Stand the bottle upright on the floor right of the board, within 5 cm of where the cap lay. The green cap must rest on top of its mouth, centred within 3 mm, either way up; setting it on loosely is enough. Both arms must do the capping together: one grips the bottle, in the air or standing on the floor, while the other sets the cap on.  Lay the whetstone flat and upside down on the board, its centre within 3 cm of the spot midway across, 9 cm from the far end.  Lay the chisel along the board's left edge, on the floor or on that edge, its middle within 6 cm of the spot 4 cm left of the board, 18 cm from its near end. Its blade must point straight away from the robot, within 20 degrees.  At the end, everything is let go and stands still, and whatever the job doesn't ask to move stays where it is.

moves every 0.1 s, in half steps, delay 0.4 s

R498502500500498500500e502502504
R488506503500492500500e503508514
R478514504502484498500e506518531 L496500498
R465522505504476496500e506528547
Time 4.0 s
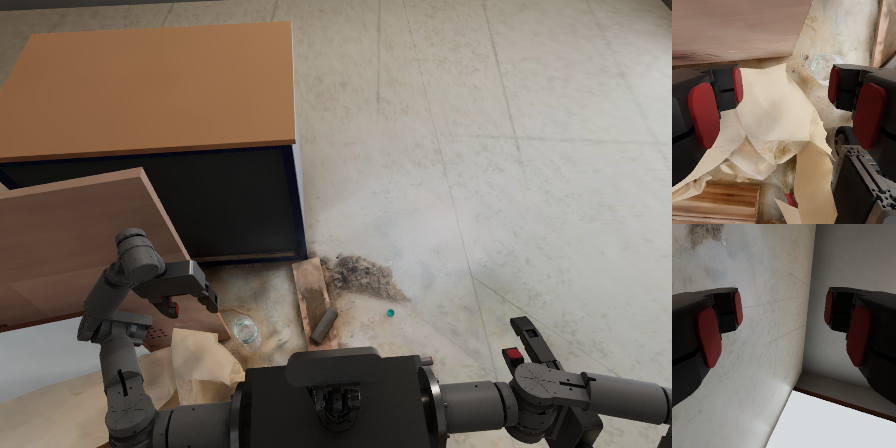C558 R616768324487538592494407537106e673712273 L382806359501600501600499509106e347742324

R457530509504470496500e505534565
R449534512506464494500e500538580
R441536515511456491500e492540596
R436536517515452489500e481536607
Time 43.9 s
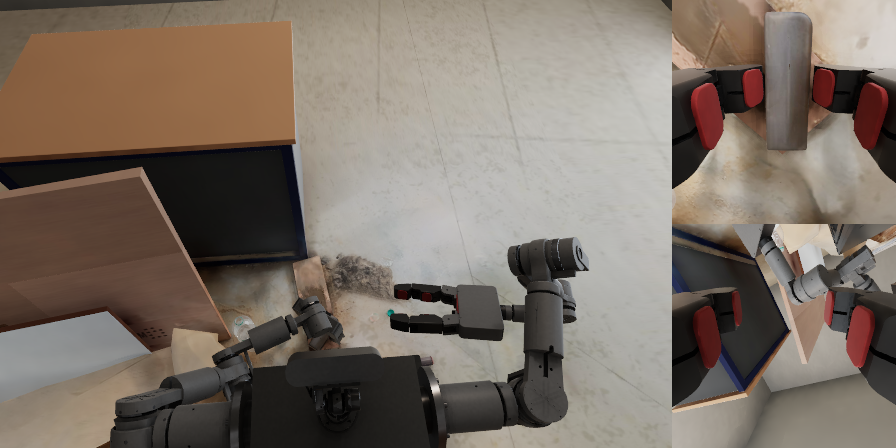C558 R541784353402517513481457412106e609714356 L484897370508599512581500442042e421784314

L498500500500500500509
L500500500500500500507
L500500500500500500506
L498502500500500500511
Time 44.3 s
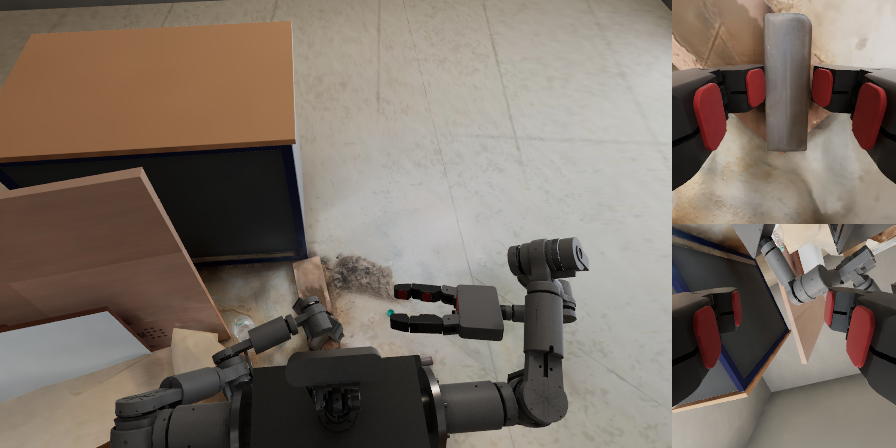C558 R541784353402517513481457412106e609714356 L484897370508599512581500442039e421784314

hold
L502500500500500500507
L502498500500500500513
hold
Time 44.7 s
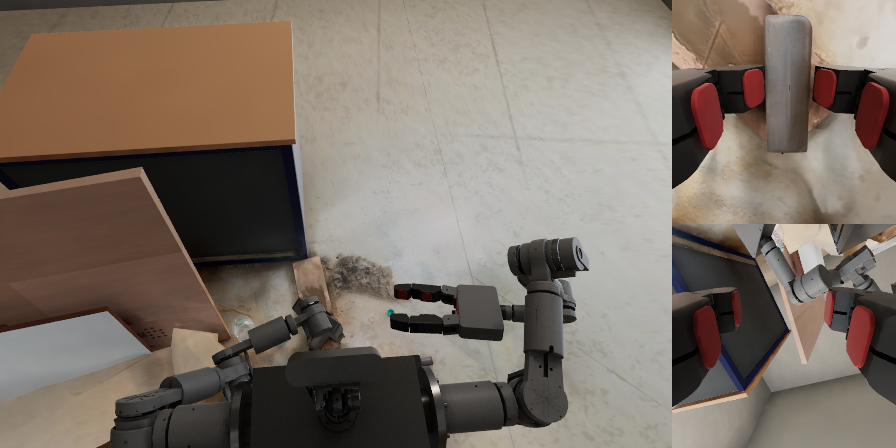C558 R541784353402517513481457412106e609714356 L484897370508599512581500442041e421784314

L500500500500500500508
L500500500500500500510
L498500500500500500507
L500500500500500500511
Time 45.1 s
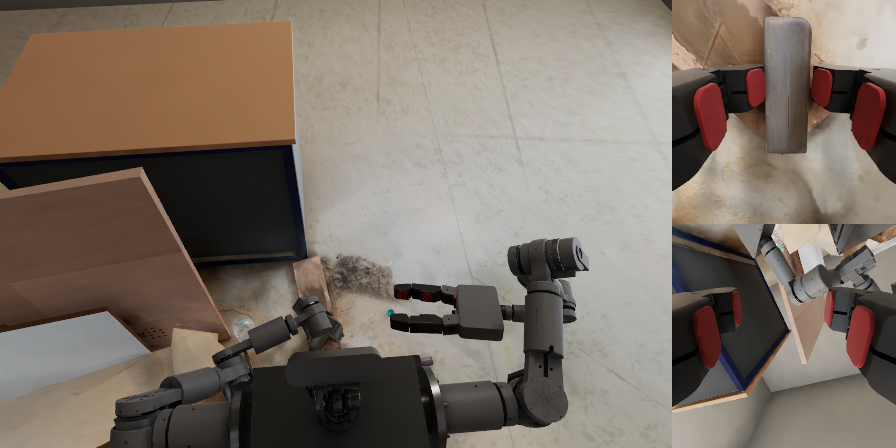C558 R541784353402517513481457412106e609714356 L484897370508599512581500442039e421784314

hold
L500500500500500500507
L500500500500500500513
hold
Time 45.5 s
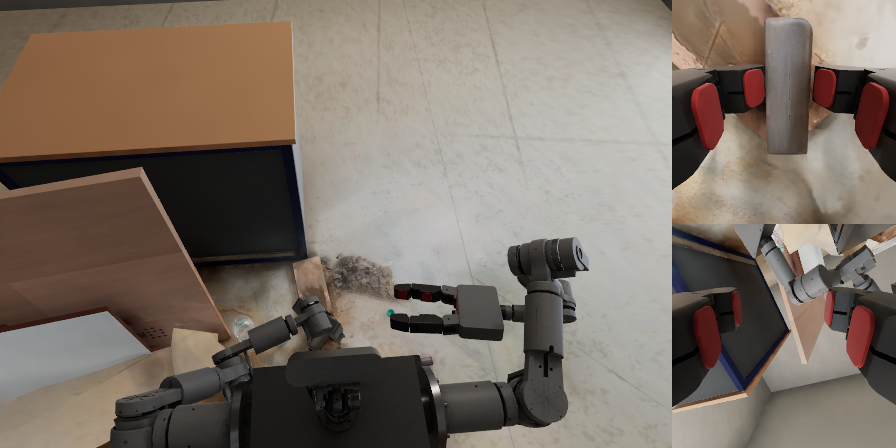C558 R541784353402517513481457412106e609714356 L484896370508599512581500442041e421784314

L500500500500500500508
L500500500500500500515
L498500500500500500507
L500500500500500500510
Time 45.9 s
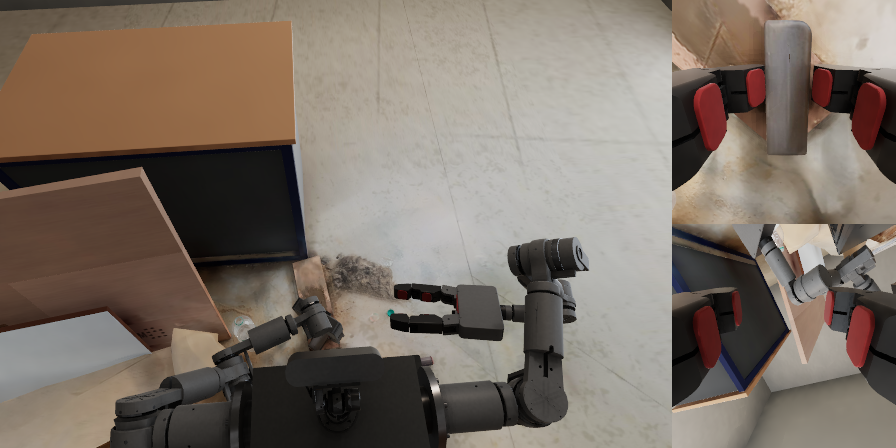C558 R541784353402517513481457412106e609714356 L484897370508599512581500442039e421784314

L502500500500500500508
L502500502500500500468
L502500500500500500473
L502498500500500500480
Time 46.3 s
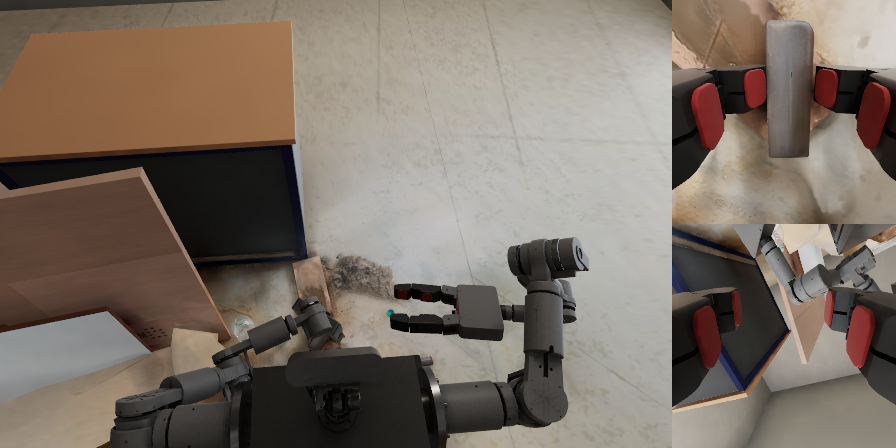C558 R541784353402517513481457412106e609714356 L484897370508599512581500442040e421784314

L502498500500500498482
L502500500500500498482
L500500500500500500482
hold
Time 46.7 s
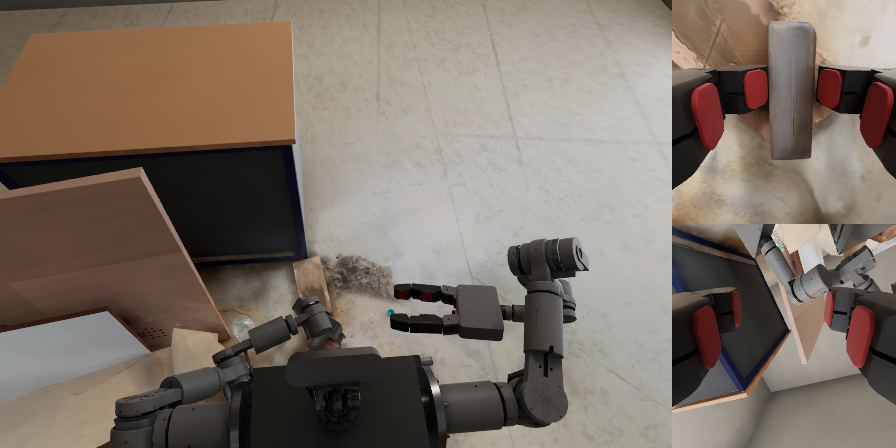C558 R541784353402517513481457412106e609714356 L483897369508599512581501442031e421784314

hold
hold
hold
L502500500500500500540
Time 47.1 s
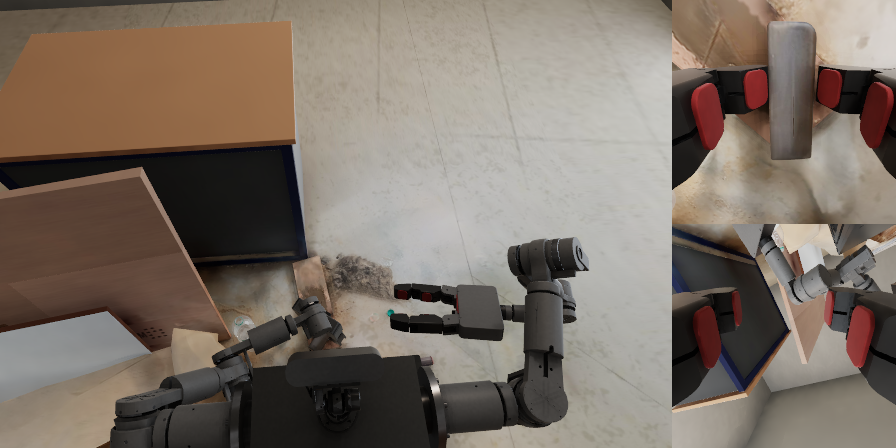C558 R541784353402517513481457412106e609714356 L484897369508599512581500442031e420785314

L502500500500500500540
L500500500500500500540
L500500500500500500540
L500500500500500500540
L500500500500500500521
L500500500500500500508
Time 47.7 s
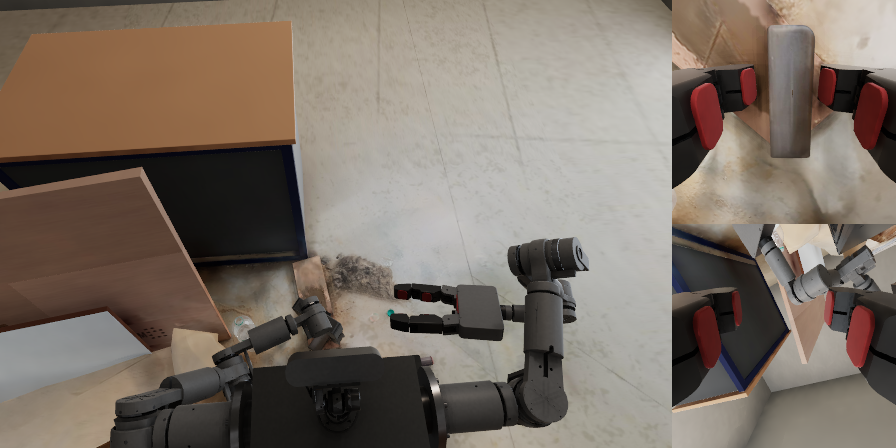C558 R541784353402517513481457412106e609714356 L484897370508599512581500442062e421784314

L498500500500500500505
hold
hold
hold
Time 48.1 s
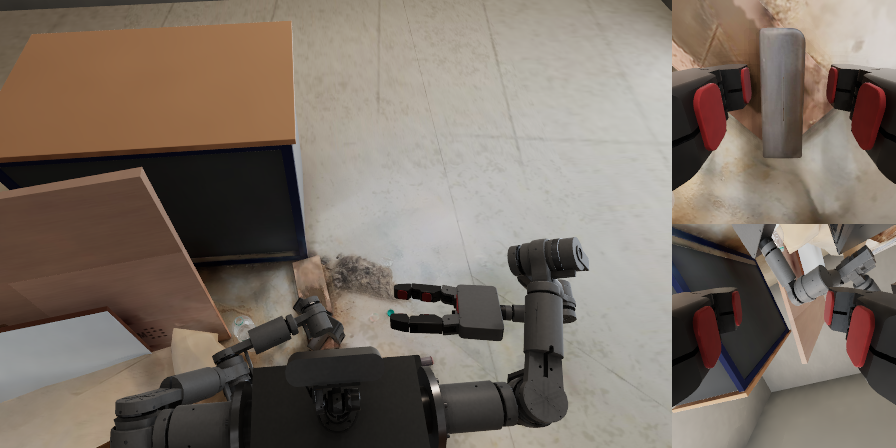C558 R541784353402517513481457412106e609714356 L485896370509599512581500442102e421784314

hold
hold
hold
hold
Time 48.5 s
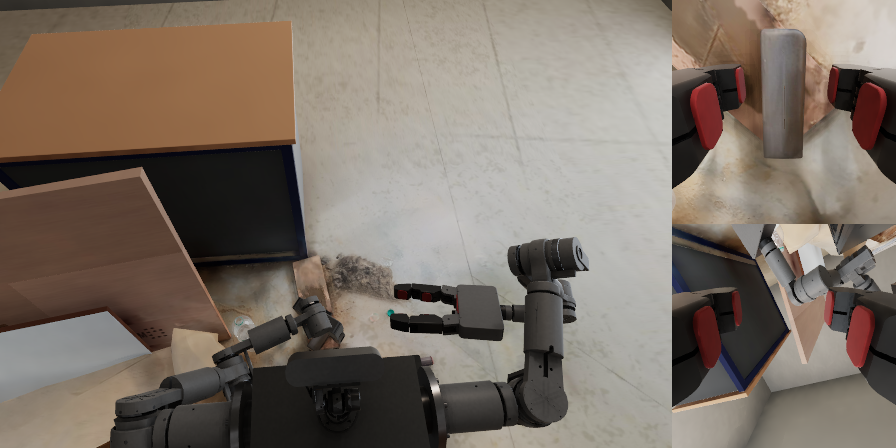C558 R541784353402517513481457412106e609714356 L485896370509599513581500442106e421784314

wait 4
L489502483496500504500e498498502
L466502453487500509500e491498507
L458502444485500509500e487500507
L476502470494500504500e490502503
L474506468492500503500e488504501
L487504487
hold
hold
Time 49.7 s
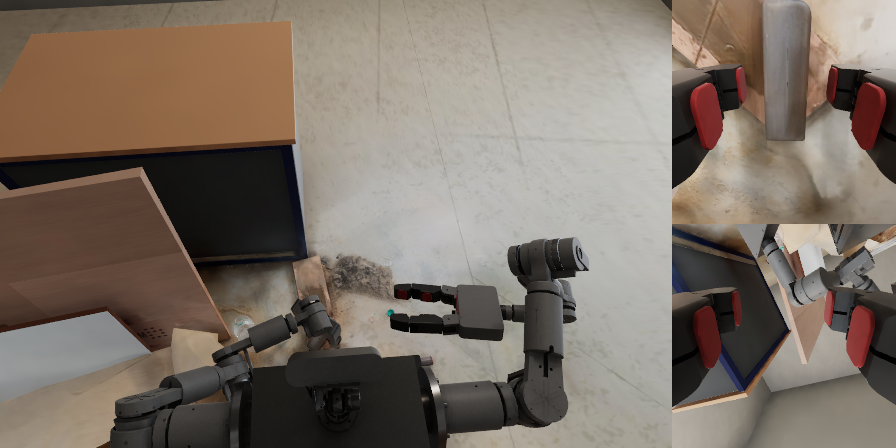C558 R541784353402517513481457412106e609714356 L481896365505600508581501442106e420784315

hold
hold
hold
L500502500502500500460
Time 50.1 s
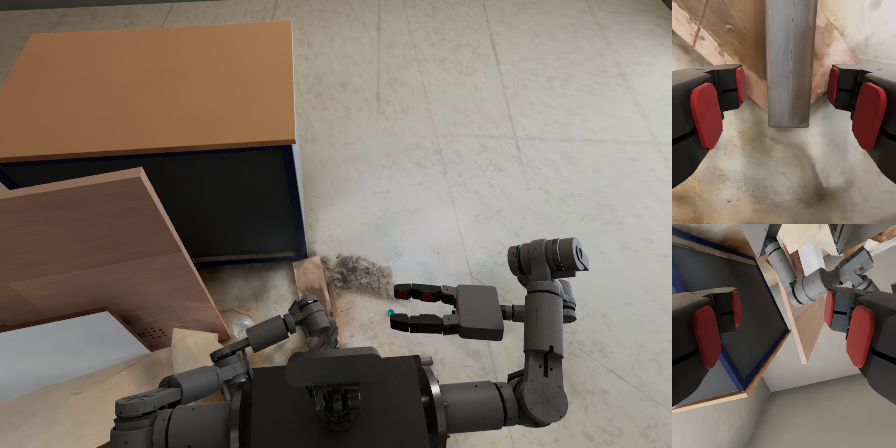C558 R541784353402517513481457412106e609714356 L478897362504600505581500442106e419784315

L500504500500500500460
L500504498500500500460
L500504498500500500460e511506487
L500504500500500500463e513506485
L500506500500502500478
L500504502500500500486
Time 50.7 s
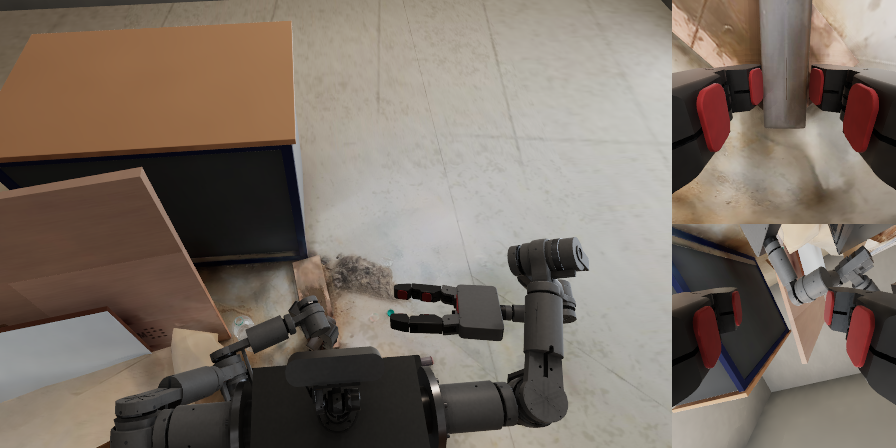C558 R541784353402517513481457412106e609714356 L478897362504600506581500442053e419784314

L500504502500500500487
L500502500500500500487
hold
hold
